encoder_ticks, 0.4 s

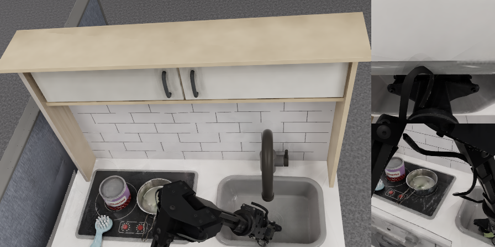R joints -44 32 31 72 23 -109, 277 -196 -45, 44 2 -90, -2 100 1, 34. Camera -187 -239 902, 62 21 -75, 14 -98 -16
1545,2407,2397,2866,2311,810,34

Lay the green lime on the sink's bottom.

1550,2409,2392,2871,2300,806,0
